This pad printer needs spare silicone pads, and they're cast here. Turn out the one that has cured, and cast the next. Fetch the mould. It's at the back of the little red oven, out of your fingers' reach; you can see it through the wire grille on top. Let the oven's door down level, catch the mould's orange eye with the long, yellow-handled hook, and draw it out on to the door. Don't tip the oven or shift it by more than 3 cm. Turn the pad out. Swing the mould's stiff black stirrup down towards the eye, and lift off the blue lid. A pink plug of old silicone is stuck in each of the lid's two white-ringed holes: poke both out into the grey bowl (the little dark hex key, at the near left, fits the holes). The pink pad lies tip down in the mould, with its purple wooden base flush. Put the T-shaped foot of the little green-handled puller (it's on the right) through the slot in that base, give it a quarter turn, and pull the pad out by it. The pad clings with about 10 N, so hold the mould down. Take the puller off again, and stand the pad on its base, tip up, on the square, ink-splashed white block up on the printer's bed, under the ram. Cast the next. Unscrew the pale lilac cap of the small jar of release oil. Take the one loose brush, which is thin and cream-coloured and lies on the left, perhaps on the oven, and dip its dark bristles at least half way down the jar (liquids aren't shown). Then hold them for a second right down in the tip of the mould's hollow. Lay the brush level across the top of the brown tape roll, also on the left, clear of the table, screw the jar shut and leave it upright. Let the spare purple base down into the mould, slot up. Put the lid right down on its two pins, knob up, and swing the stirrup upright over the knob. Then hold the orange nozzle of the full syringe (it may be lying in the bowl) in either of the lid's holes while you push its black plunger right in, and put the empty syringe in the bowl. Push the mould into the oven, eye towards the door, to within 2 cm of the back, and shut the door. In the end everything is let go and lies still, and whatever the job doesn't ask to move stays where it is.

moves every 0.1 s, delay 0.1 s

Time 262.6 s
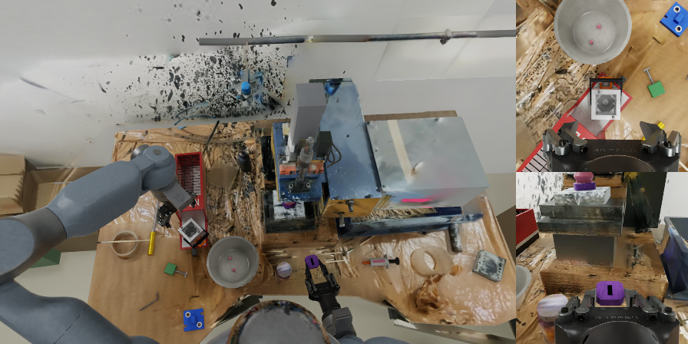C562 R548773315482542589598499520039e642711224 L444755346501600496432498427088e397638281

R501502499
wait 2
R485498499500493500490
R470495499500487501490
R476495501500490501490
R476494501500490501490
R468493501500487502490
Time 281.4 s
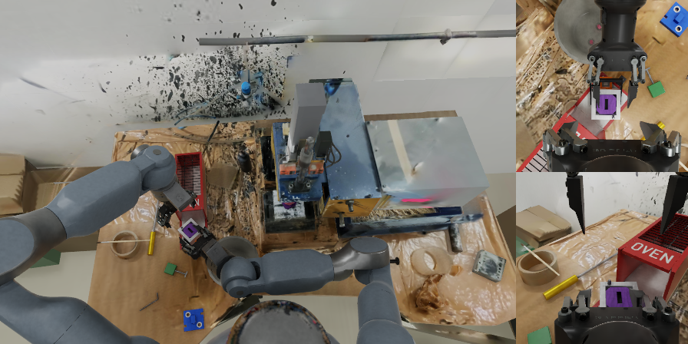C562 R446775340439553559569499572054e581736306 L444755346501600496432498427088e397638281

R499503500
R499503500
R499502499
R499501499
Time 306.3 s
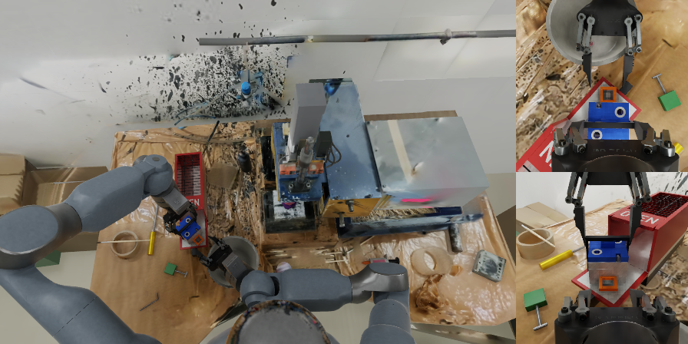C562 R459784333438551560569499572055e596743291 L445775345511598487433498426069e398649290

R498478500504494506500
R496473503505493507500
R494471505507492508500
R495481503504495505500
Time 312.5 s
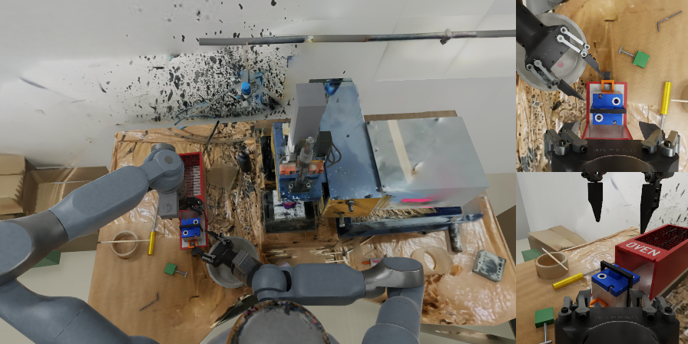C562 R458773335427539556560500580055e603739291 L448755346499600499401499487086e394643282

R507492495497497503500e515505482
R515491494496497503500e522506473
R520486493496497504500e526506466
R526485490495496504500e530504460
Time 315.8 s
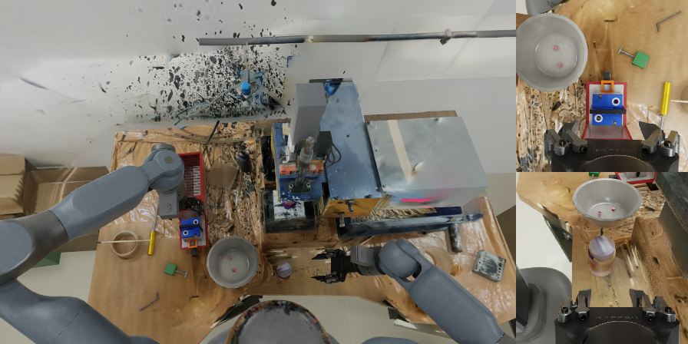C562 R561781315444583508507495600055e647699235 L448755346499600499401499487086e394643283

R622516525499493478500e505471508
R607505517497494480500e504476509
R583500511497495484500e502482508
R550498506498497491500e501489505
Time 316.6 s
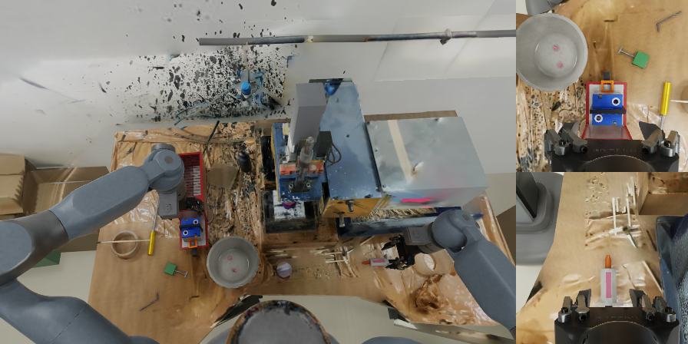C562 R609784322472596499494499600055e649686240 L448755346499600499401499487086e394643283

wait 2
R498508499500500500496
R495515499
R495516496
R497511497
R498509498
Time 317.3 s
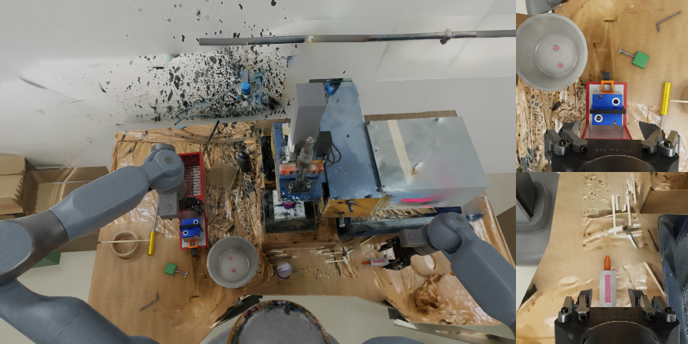C562 R607789322472596500494498600051e650683243 L448755346499600499401499487086e394643283

R498508498
R499508497
R499507498
R499507498
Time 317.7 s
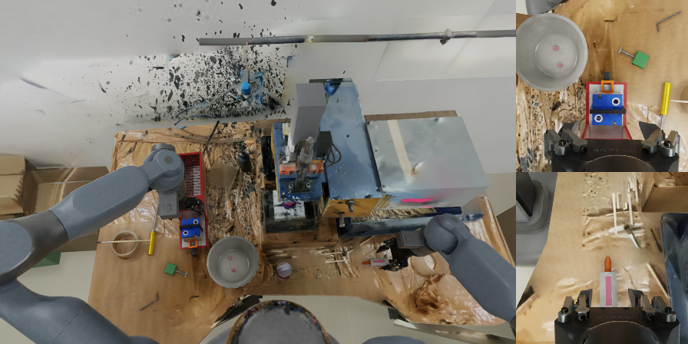C562 R606792322472596500494498600051e650679246 L448755346499600499401499487086e394643283

R498507498
R498506498
R500504498
R501502498
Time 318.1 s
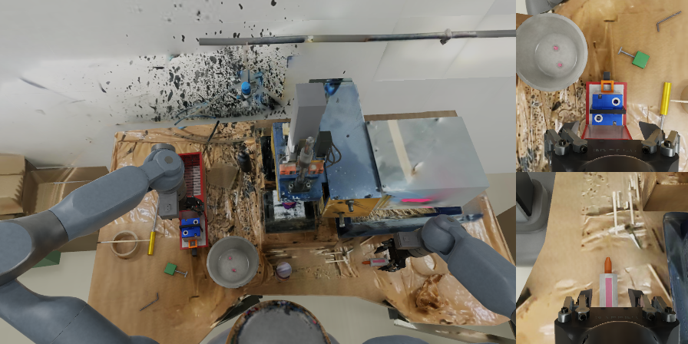C562 R606794322472596500494498600051e649676249 L448755346499600499401499487086e394643283

hold
hold
hold
R500501499500500500460
R499500499500500500460
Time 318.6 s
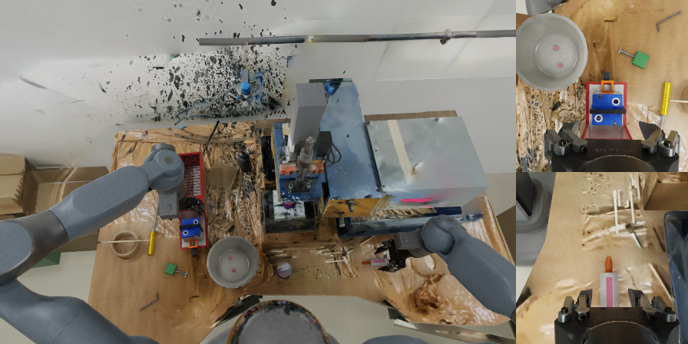C562 R606794322472596500494499600040e649676249 L448755346499600499401499487086e394643283

R499500500500500500461
R499500500500500500476
R499500500500500500476
R499500500500500500476
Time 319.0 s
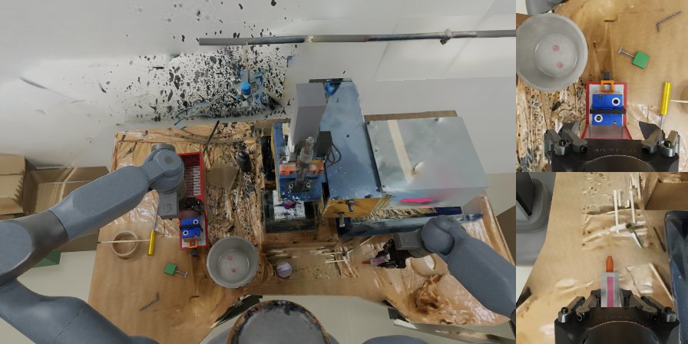C562 R606794322472596500494498600026e649680246 L448755346499600499401499487086e394643283

R499485500
R499470499
R491459498
R487455491
R489473494
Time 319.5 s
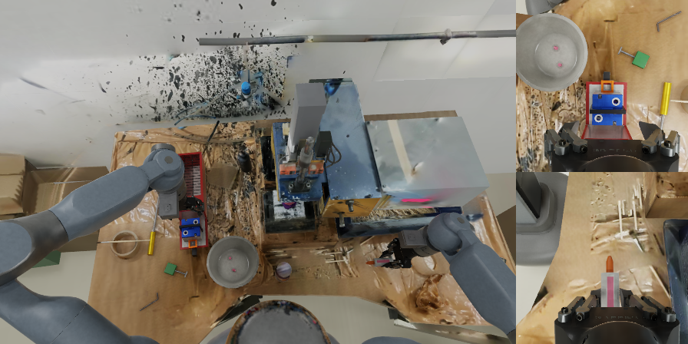C562 R605780318473596498494500600026e649690236 L448755346499600499401499487086e394643283

R495491500e500500497
Re501495501
hold
hold
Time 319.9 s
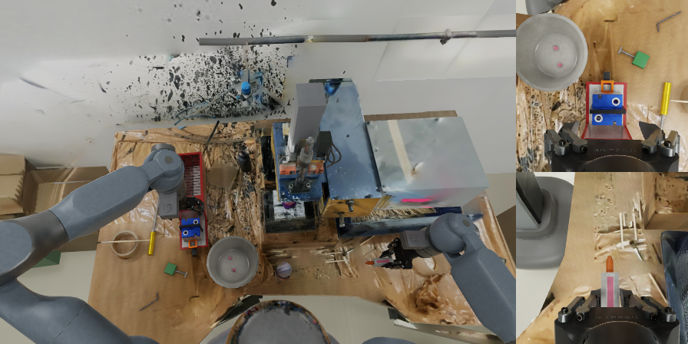C562 R604779317472596499494499600026e648694232 L448755346499600499401499487086e394643282

hold
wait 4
L500490500500500500460
L500480500500500500460
L499482500505507498460
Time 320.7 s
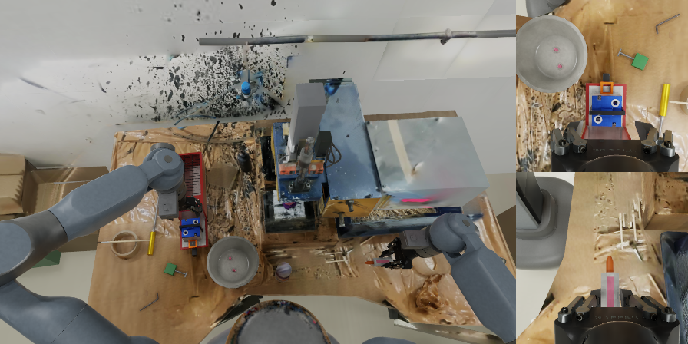C562 R604778318472596500494499600026e648693232 L448751345499600498401498487055e393644280

L497490498509513496460
L499494491509515495460
L501492491509516495470
L501491492509516494487
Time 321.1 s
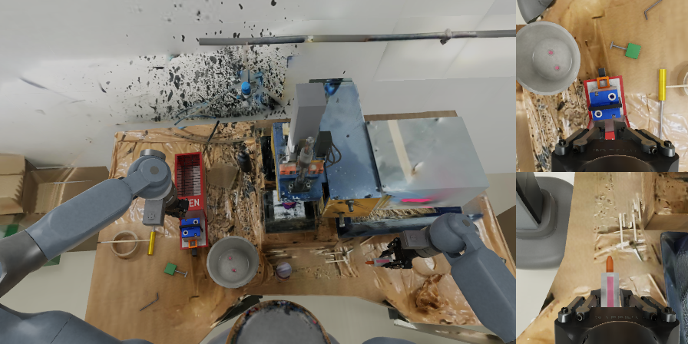C562 R604778318472596500494499600026e648693232 L448748345507599511401506508000e388642269

L494489492509516496500
L493489491509515496500e507474467
L497488492508515496500e498490469
L498488496510514496500
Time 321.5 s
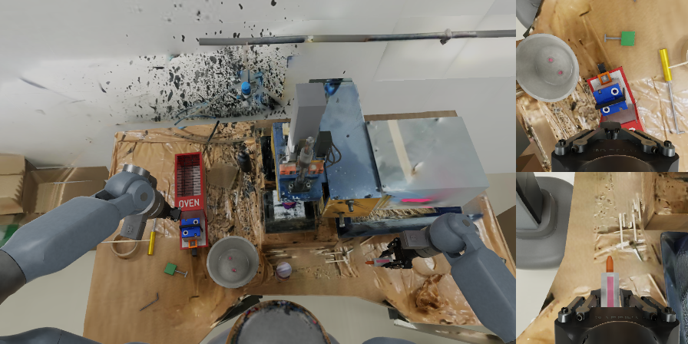C562 R604778318472596500494499600026e648693232 L446743342517596521406510532000e390631256

L499490498512512495500
L502491498513511495500e483518463
L503490499514511495500e491510465
L500490499515511496500
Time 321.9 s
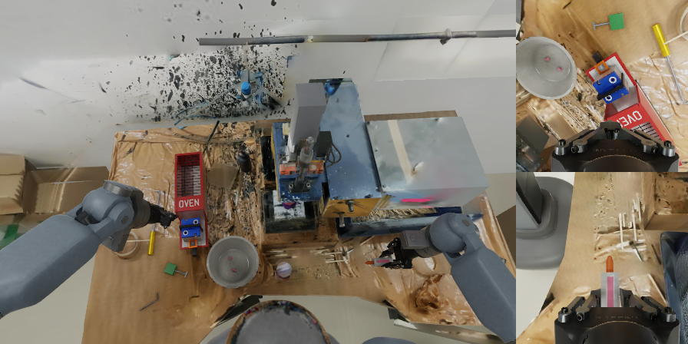C562 R604778318472596500494499600026e648693232 L446739342528589536414507550000e382638242

L501492499515510495500
L503491500515510495500e499505471
L502490500515510496500e506492476
L497495498508506499500
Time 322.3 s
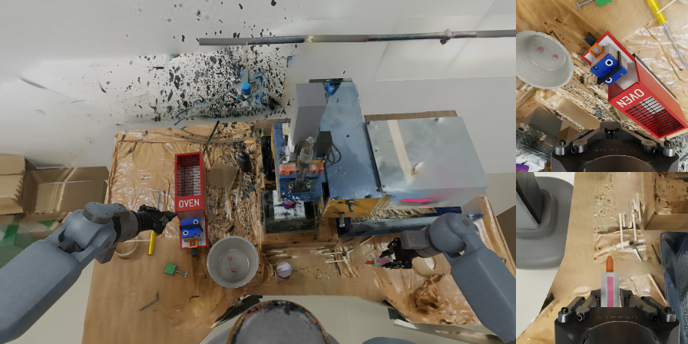C562 R604778318472596500494499600026e648693232 L446735342541577549423500564000e379644231

L501499499
L501499501
hold
hold
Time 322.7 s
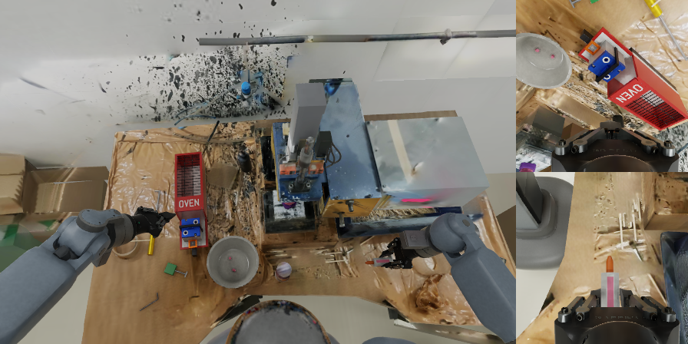C562 R604778318472596500494499600026e647695230 L446735342542576550424500565000e379643228

R488495502507496501490
R477490503514493503490
R469488501516492504490
R469488501517492504490e491512469
R468487501517491503490e492506470
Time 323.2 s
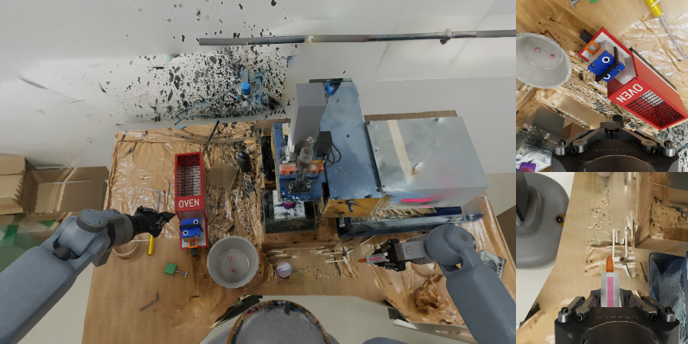C562 R593773320468593519484475596026e644702221 L446735342542576550424500565000e379643228

R471490498516491502490
R469490498516490502490
R469491498516490502490
R468492498515489502490
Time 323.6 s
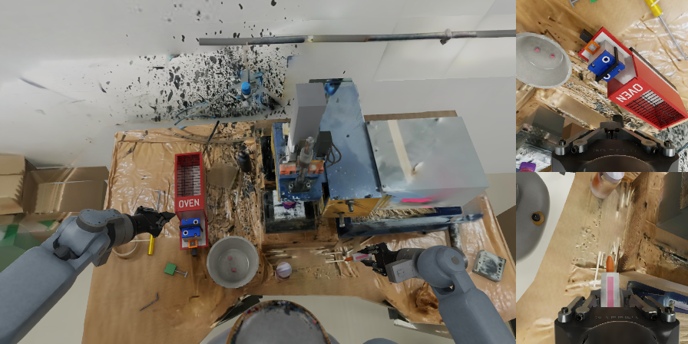C562 R582769321463586536472453584026e639707210 L446735342542576550424500565000e379643228

R468494497514489501490
R468495496515489500490
R467495494515488501490
R466496493514488501490
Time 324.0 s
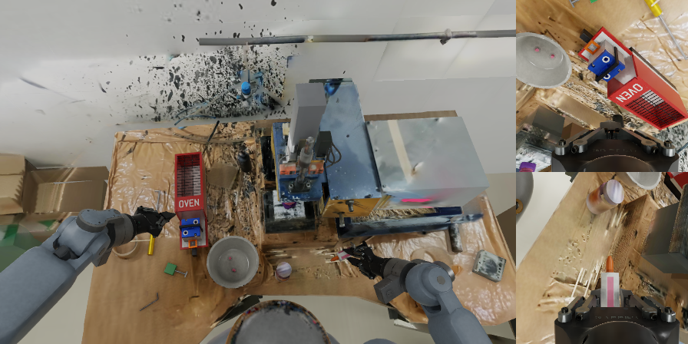C562 R569767320456576548459436565026e634710202 L446735342542576550424500565000e379643228

R467496494513489500490
R464495494513488500490
R464495494514488500490
R463494494514488500490
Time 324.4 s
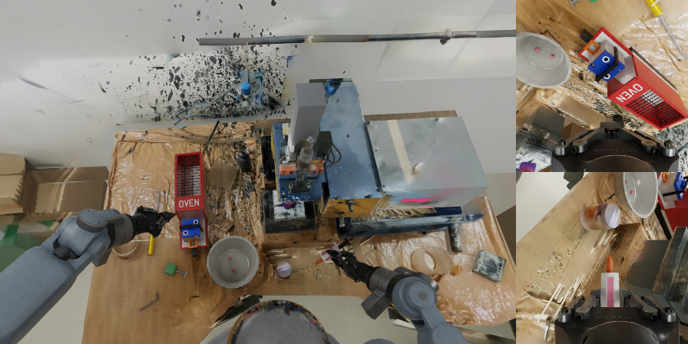C562 R556765319449566555448425541026e630713197 L446735342542576550424500565000e379643228

R462492495513488500490
R477495497507493501490
R478494497508494501490
R471491499512491499490e503502506
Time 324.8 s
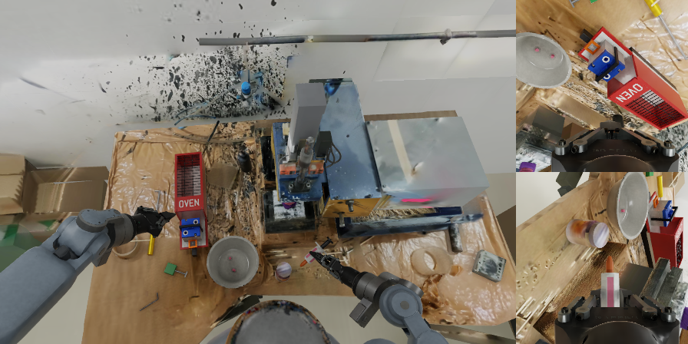C562 R545762319443558559443421522026e629715197 L446735342542576550424500565000e379643228

R473492496508493500490e505501509
R475491499508494500490
R469488500511492500490
R471488499509492501490
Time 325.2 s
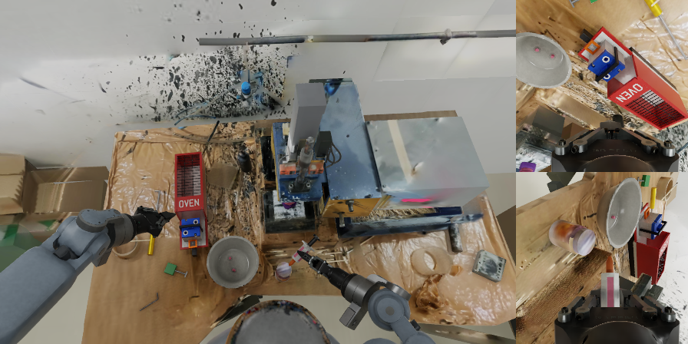C562 R534758319437550560440420504026e630717200 L446735342542576550424500565000e379643228

R472488501509494500490
R469486503511494500490
R466483502511493501490
R468483504510494500490
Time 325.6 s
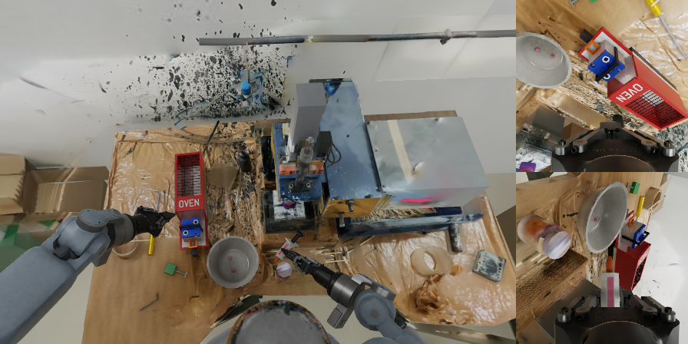C562 R522753320432542560440421487026e629724207 L446735342542576550424500565000e379643228

R467482506510494500490
R466482506511494500490
R479489504507497500490
R479492505506497499490e492518520
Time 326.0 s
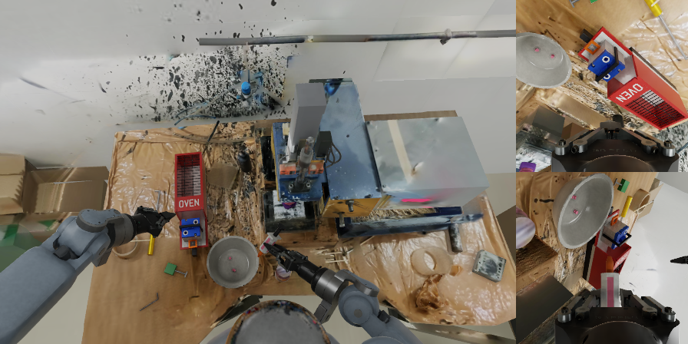C562 R510747322428534560441424472026e626733216 L446735342542576550424500565000e379643228

R472489509509496498490e487526528
R466486510510496498490
R479492506506497499490
R478494507506497498490
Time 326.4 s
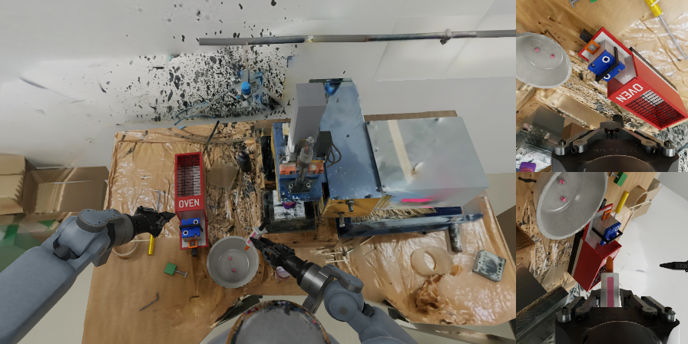C562 R500743326426529560440430461026e621743226 L446735342542576550424500565000e379643228

R471496511509496495490
R465493512511495496490
R466498513511495495490
R466503513511495494490
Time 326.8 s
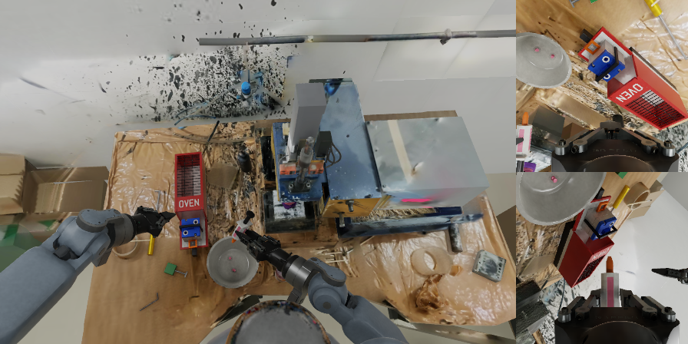C562 R488741331425526560438442448026e613750237 L446735342542576550424500565000e379643228

R471503512510496495490
R471507511510496494490e487506535
R469511512511495492490e487504540
R475510511509496493490
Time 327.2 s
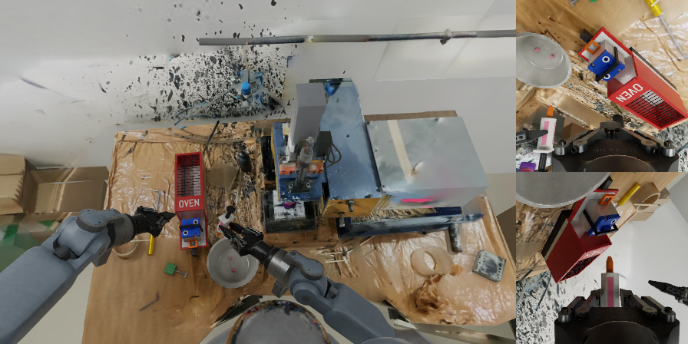C562 R476743336423524560436457436026e607754250 L446735342542576550424500565000e379643228

R475513511509496493490
R471516512510495491490
R476515509508496493490
R478514510509496493490e491496528
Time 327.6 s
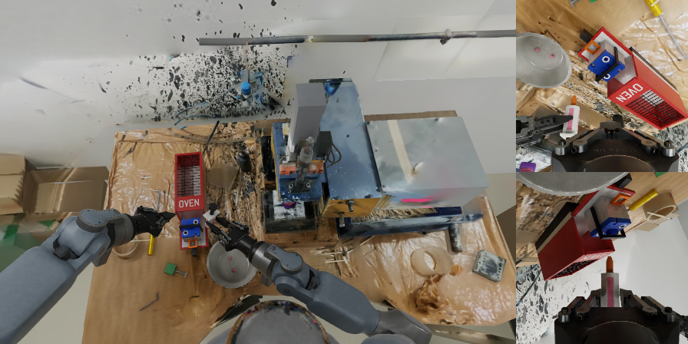C562 R467748341423525558437473428026e602755261 L446735342542576550424500565000e379643228

R477516510509495492490e490495530
R478513510508496493490
R487508505505498496490
R489508503504498497490
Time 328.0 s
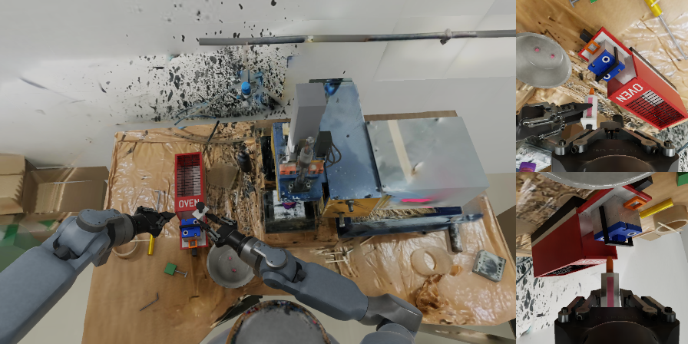C562 R460753344422526557439486422026e598754270 L446735342542576550424500565000e379643228

R488508505504498497490
R488508505504498497490
R490506504504498497490e496496514
R492505503503498497490e497496512
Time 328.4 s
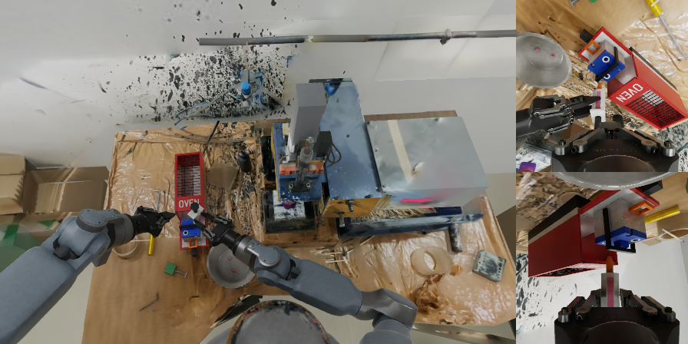C562 R456756346422526556440493420026e596754273 L446735342542576550424500565000e379643228

R494503503503499498490
R494504502502499498490
R493504501502499498490
R493503502502499498490
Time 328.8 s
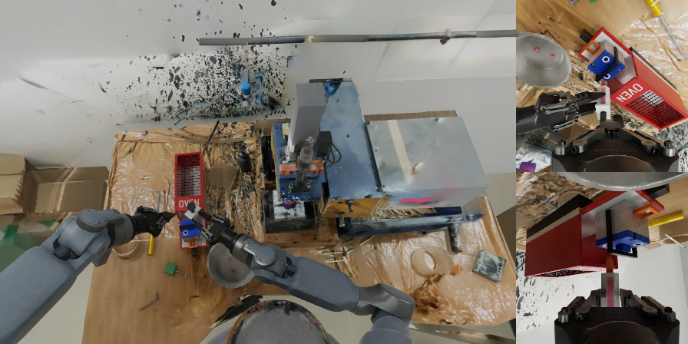C562 R454758348422527556441498419026e595753276 L446735342542576550424500565000e379643228

R494503501502499499490
R497501501
R498501500
R498500499
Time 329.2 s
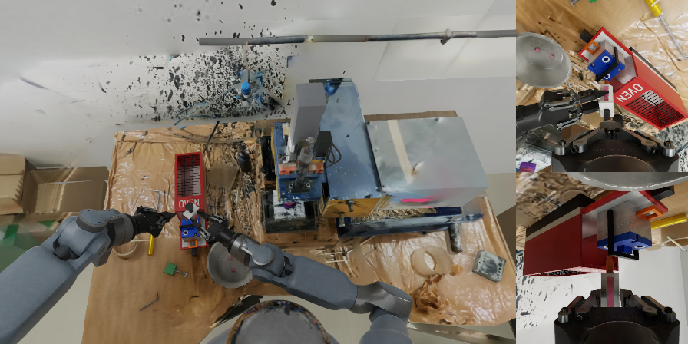C562 R453759348422527556442499419026e594753277 L446735342542576550424500565000e379643228

R498500499
R498499500
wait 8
R500503500
R501505500500500499490
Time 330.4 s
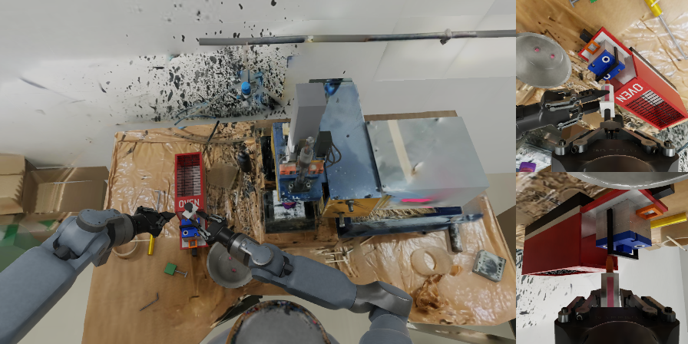C562 R453759348422527556442500419026e594753277 L446735342542576550424500565000e379643228

R501505500
R501506500
R502507500
R502506500
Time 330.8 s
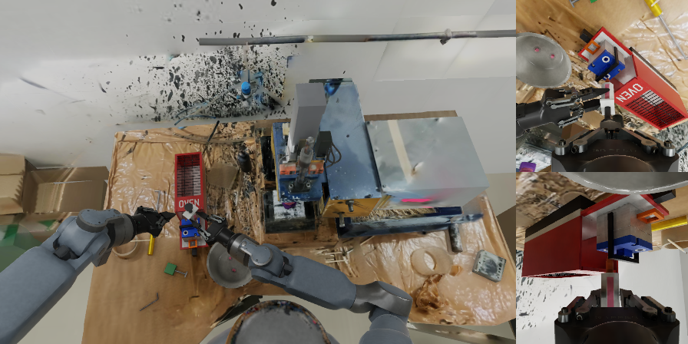C562 R452760348422527556442500419026e594753277 L446735342542576550424500565000e379643228

R502506500
R501505500
R501506500
R501505500
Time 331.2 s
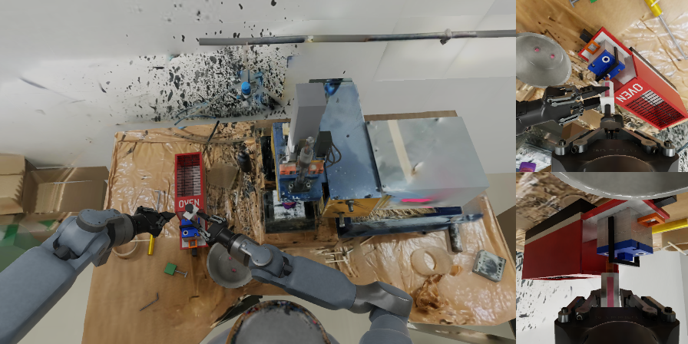C562 R453762348422527556442500419026e594753277 L446735342542576550424500565000e379643228

R501505499
R501504499
R501505499
R502505500
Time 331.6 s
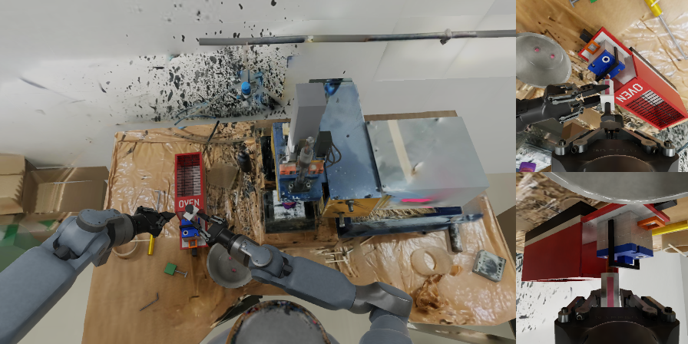C562 R453763348422527556442500419026e594753277 L446735342542576550424500565000e379643228

R502506500
R502505500
R501505499
R501505499
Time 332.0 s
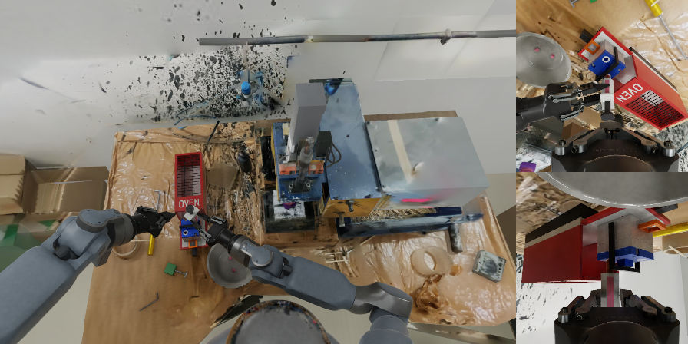C562 R453764348422527556442500419026e595753277 L446735342542576550424500565000e379643228

R501505499
R501505499
R501504499
R500500500
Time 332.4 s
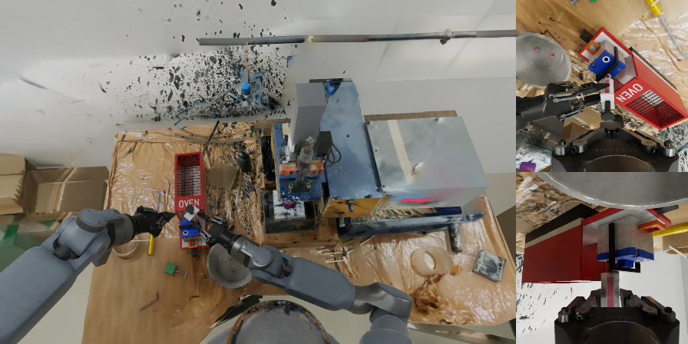C562 R453764348422526556442500419026e595753277 L446735342542576550424500565000e379643228

hold
hold
hold
hold
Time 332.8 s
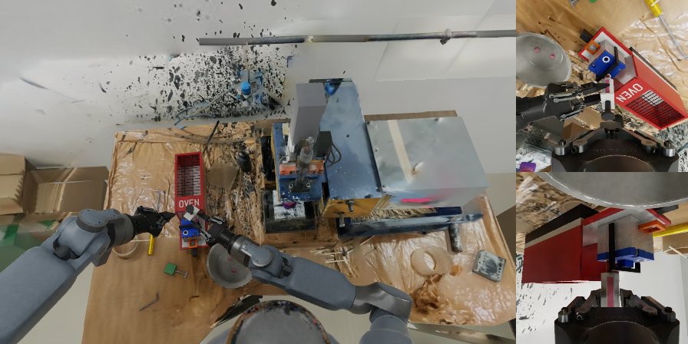C562 R453764348422527556442500419026e595753277 L446735342542576550424500565000e378645229

L507505508
L512509515
L512511513
L506507507e503492517
L504508505e505488515
